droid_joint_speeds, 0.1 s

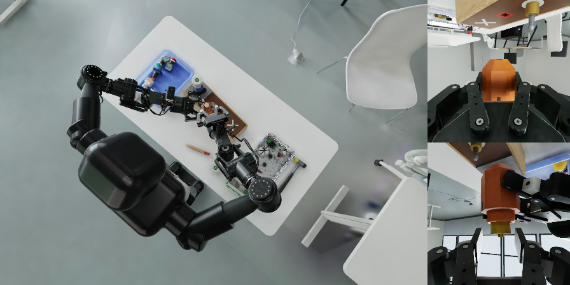R joints 98 -25 -25 103 -74 -9 -14, 395 40 253, 46 74 -50, -85 53 1, 42. L joints -51 39 3 -96 111 23 3, 396 52 188, 57 -79 -24, 81 58 0, 49. Camera 143 -203 1316, 14 11 -98, 65 -76 0

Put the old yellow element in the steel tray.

[-0.03, 0.10, 0.02, -0.12, 0.03, 0.01, 0.02, 0.51, 0.00, 0.00, 0.00, 0.00, 0.00, 0.00, 0.00, 0.94]
